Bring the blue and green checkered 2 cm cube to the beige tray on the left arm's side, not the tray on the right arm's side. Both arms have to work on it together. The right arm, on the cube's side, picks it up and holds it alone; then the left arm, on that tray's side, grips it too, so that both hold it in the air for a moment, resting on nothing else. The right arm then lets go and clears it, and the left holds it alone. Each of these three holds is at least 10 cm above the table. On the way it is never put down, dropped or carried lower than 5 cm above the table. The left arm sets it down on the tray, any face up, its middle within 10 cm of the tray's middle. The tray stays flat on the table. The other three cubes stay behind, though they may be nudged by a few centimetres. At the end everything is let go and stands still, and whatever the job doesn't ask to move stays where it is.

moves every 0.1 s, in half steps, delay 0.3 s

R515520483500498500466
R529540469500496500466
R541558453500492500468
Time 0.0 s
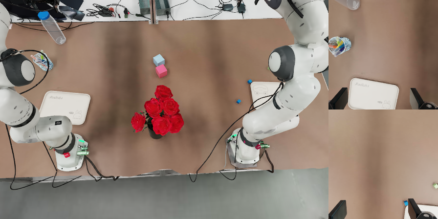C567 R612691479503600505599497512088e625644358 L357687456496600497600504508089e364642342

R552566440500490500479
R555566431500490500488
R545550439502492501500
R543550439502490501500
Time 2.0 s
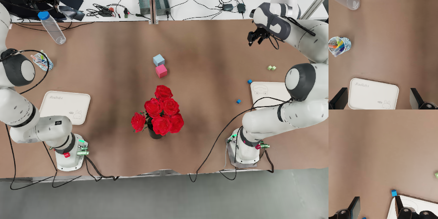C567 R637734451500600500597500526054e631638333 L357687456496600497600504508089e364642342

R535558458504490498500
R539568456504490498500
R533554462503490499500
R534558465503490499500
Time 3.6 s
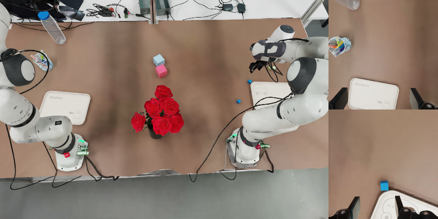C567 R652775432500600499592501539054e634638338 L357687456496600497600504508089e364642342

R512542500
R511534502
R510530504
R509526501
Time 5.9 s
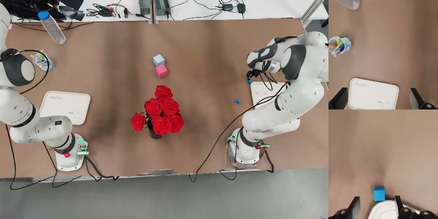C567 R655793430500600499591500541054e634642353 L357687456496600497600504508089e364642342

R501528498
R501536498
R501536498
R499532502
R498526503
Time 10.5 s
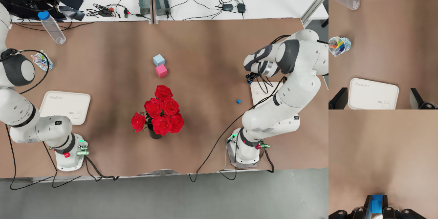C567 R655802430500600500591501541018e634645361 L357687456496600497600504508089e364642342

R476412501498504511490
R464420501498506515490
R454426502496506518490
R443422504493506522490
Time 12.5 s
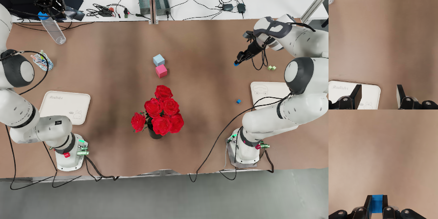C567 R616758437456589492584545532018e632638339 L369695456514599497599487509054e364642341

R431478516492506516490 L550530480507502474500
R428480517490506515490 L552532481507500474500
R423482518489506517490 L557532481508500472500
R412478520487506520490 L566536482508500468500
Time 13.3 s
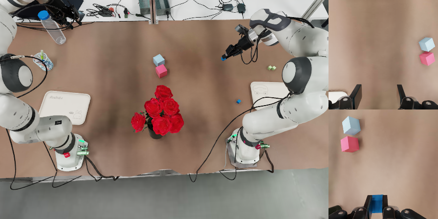C567 R593749440438578490573562528018e631639341 L387706454540592499591460509054e364640335

R428488517489504517490 L556526483508500476500
R428490517489504517490 L559526485508500476500
R423490518489506517490 L565526486509500475500
R410488519487506520490 L575528486509500470500
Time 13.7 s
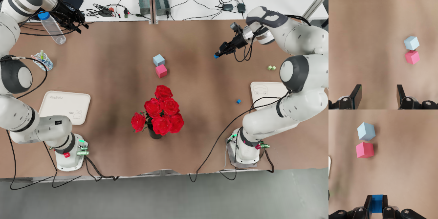C567 R582746442430571489567570525018e629639344 L396711453553585500585447509054e365640334

R428494517490504515490 L561524486508500476500
R427496515490502515490 L561524486509500475500
R421494517489504517490 L566524489508498472500
R408492518489504521490 L574528492507498469500
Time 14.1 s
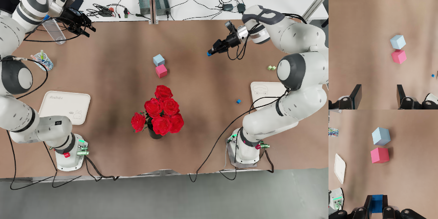C567 R570743443423563489560577521018e628640347 L405716452564577500577437508054e365640334

R427496515492502516490 L559524492508498476500
R425500514492502516490 L561528496508500476500
R421498517491502518490 L567528499507498474500
R411496518492502521490 L577530501507498469500
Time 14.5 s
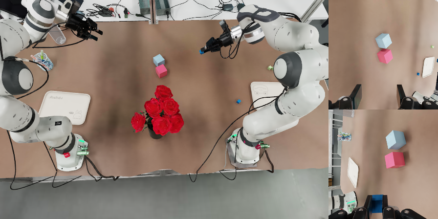C567 R559741445417554489552584517018e626641350 L415720450574567502567426507054e366640334

R429502515493502515490 L561526500508498476500
R425504514492502516490 L563528501508500476500
R419502516493502519490 L567526502507500474500
R408500515493502522490 L578528504507498469500
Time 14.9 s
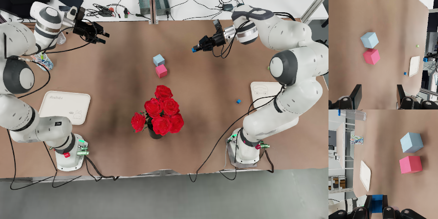C567 R547739446412545489544589514018e623642354 L424724449583556503556417506054e366640336

R426506513495502516490 L562524503505498477500
R423508513492502516490 L563526504505498477500
R419506513491502518490 L568522505507498474500
R408504515492502521490 L578522507507498469500
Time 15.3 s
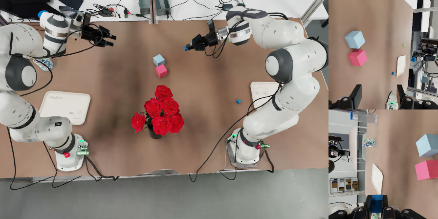C567 R535737448407536490534593511018e621644358 L434728448590544504544410505054e367641340

R424508512493502515490 L564520503506498475500
R422510512495502516490 L566520504506500475500
R417510512494502517490 L571516504505500473500
R407508513492502521490 L580512505506500468500
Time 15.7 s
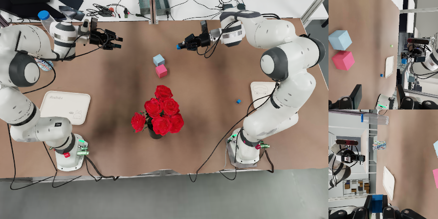C567 R524735449404526491525597508018e618646363 L444731448595532505532405504054e368643345

R424512509492502516490 L565508505505500473500
R419514508492502516490 L570508508505500473500
R422512508495502516490 L573504512505500473500
R422510508495502516490 L574502513507500474500
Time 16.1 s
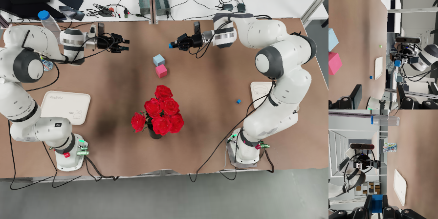C567 R512734450402516492515599505018e614649367 L454735448598520506520402504054e369646352

R426512506494500513490 L570504513506500475500
R445514506495500511490 L553502514506500480500
R452516505496500507490 L543498515504500486500
R462516504497500505490 L537494516505500489500
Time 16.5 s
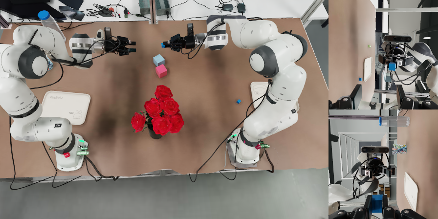C567 R501734450400507494507600503018e611653371 L464737447599509506509400503054e370650358

R463514503 L535492515505500492500
R466514502496498502490 L533492511504500493500
R467514500 L531494510504500493500
R468516501496500502490 L529494511503498495500
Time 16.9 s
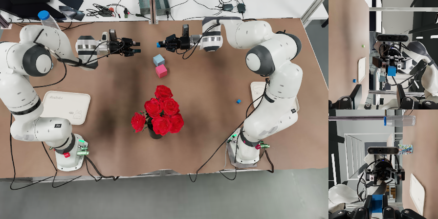C567 R495734450400502494502600502018e608655374 L470738448600503506503400502054e371653363

R471518501 L529496511503498495500
R471518501 L529498511505498496500
R477520500 L521498511
R483518501 L516498512
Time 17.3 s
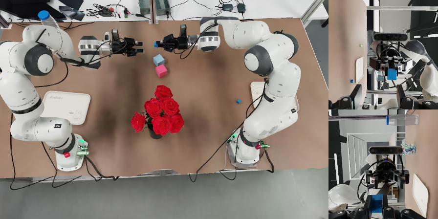C567 R492733450400500494500600501018e607657375 L473738448600501505501400502054e372654364

R487518501 L511498512
R489518503 L509498513
R490520501 L510498511
R490520501 L510498511
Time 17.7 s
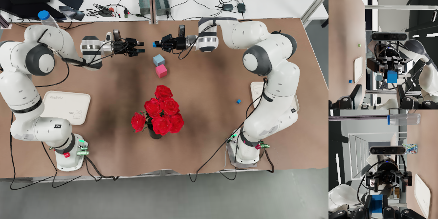C567 R490733450400499494499600501018e606658376 L475738448600500505500400502054e372655365

R490520501 L510496511
R490520501 L510496511
R490520501 L510496511
R490518501 L510498511
R492514502 L508498510
R496508502 L509500508
L507500507
L507500507
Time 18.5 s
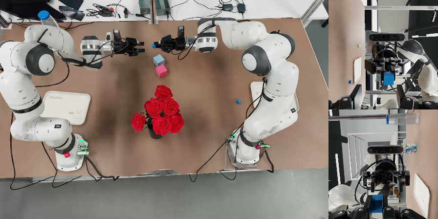C567 R489735450400499494499600500018e606658377 L475737449600500505500400501054e372655365

R503498502 L506500509
R503498502 L506500509
R503498502 L505500508
L506500506
L506500506
L506500506
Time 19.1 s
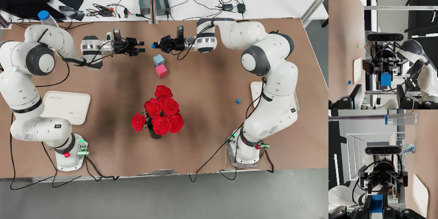C567 R488736451400500494500600500018e605659377 L475737449600500505500400501054e372655365

L506500506
R500498496 L506500506
L506500506
L504502505
L502502504
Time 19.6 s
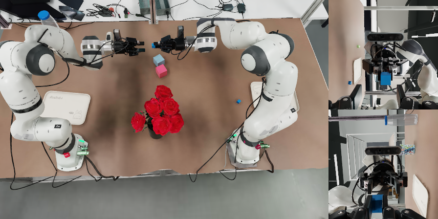C567 R488736451400500494500600500018e605659377 L476737449600500505500400501054e372655365

hold
hold
hold
hold
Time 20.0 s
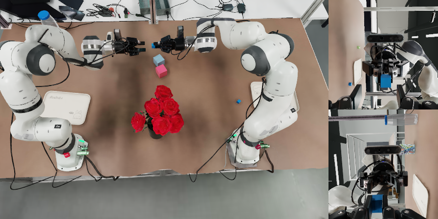C567 R488736451400500494500600500018e605659377 L476737449600500506500400500055e373656365

L515494498
L528488496
L538486496
L538486496
L528490496
L522492499
L516494501
L516496501
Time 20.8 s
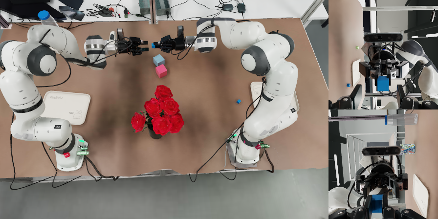C567 R488735451400500494500600500018e605659377 L482735449600500506500400499055e374656365

L516498501
L516498501
L515500502
L511500502
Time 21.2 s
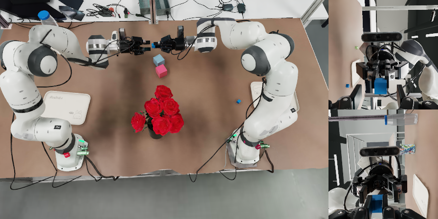C567 R488735451400500494500600500018e605659377 L484735449600500506500400499055e375656365

L506500501
hold
hold
hold
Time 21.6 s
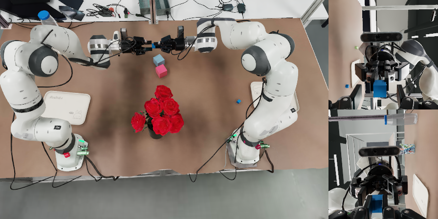C567 R488736450400500494500600500018e605658377 L486735449600500506500400499055e376656366

L501498503497500501460
L501498503497500501460
L500498500497500501460
L500500500497500501460
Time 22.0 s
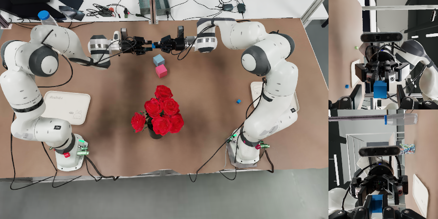C567 R488735450400500494500600500018e605658377 L487735449600500506500400499053e376656366

L501500498497500501467
L501500498497500501476
L501500498497500501482
L501500498497500501482
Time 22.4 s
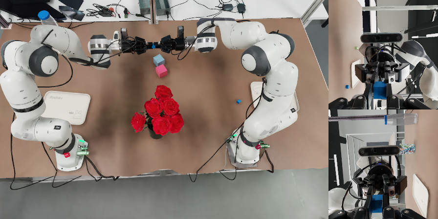C567 R488736450400500494500600500018e605658377 L487735449600500506500400499021e376656366

L501500498497500501482
hold
hold
hold
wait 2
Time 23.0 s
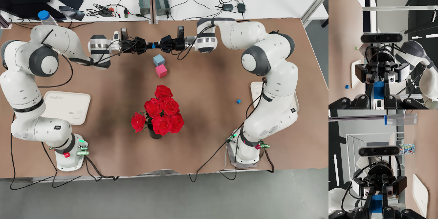C567 R489736450400500494500600500018e605658377 L487735449600500506500400500018e376656366

hold
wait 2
R499498502501500503536
R499498502501500503536
R499498502501500503536
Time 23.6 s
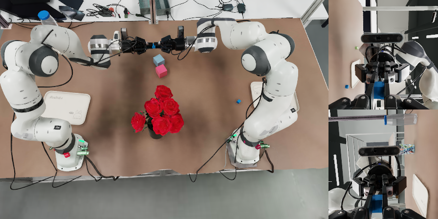C567 R489736450400500494500600500018e605658377 L487735449600500506500400500018e376656366

R499498502501500503527
R499498502501500503518 L494496501
R499498502502500501509 L493496503
L494496501
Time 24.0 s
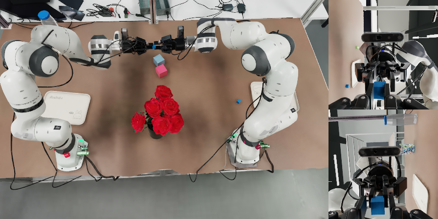C567 R489736450400500494500600500041e605658377 L487735449600500506500400501018e376656366

L494496501
L494496501
L494496501
L494496501
L494496501
L494496501
R520500503499500502534 L466498498501500503490
R540502504499500502534 L438498494500500504490
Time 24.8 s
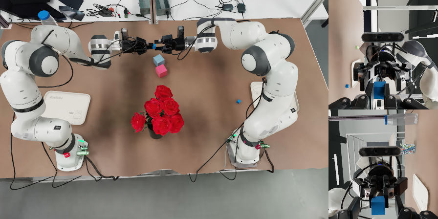C567 R489735450400500494500600500054e605658377 L487735449600500506500400501018e376656366

R563502504499500502532 L412500485500502512490
R578504499498500499522 L398502471498504518490
R584504494499498497513 L393500459497506520490
R565502486 L420498457498506515490
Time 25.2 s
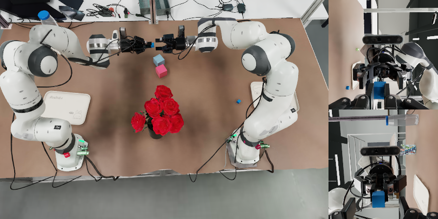C567 R490735452400499494499600500071e606658377 L484735451600502508501400500018e375655364

R563500483 L425498451498506518490
R565502479 L422500447497506520490
R574504480 L410502444497506524490
R561504482 L426502452497504520490
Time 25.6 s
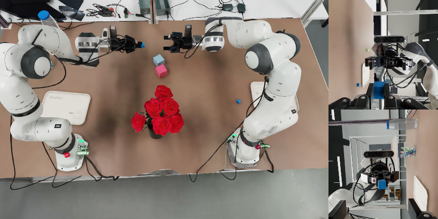C567 R500735454400498496498600500088e610657377 L470735450599510509510401501018e371650358

R556504483 L422502451497504520490
R549502481 L421506448498504522490
R549502481 L412508445496506526490
R540502480 L430506454497504520490
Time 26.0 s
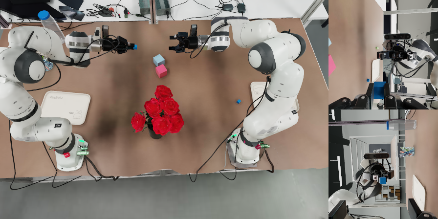C567 R509735454400498496498600500088e612656376 L459735446598520508520402501018e370646351

R531502481 L426506452496504521490
R519504481 L424508448497504524490
R511504479 L413510443497504527490
R510504480 L431508452497502520490
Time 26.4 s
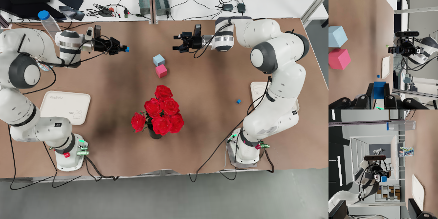C567 R514735455400498496498600500088e614655375 L447735442595529507529404502018e368642343

R510504480 L427508450496502521490
R509504482 L425510446497504524490
R509504482 L414512441497504527490
R509504482 L432510450496502521490
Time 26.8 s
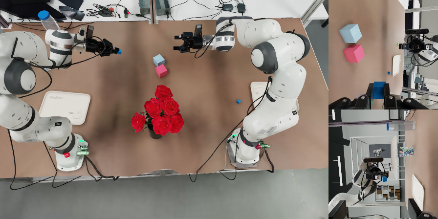C567 R515735454400498496498600500088e615654375 L436735438592539507539408503018e368640335

R509504482 L430510449496502521490
R509504482 L428512446497504524490
R510502485 L417514441496504526490
R506500490 L434510451497502520490
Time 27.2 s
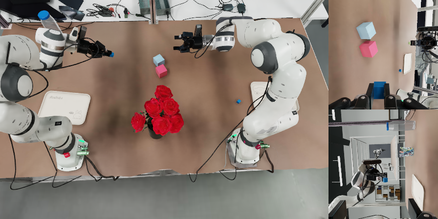C567 R515735454400499495499600500088e615654375 L425736433587549507549413503018e367638327

R506498494 L431510448497502520490
R502500497 L427512443496504521490
L416516438496504526490
L436512448496504521490
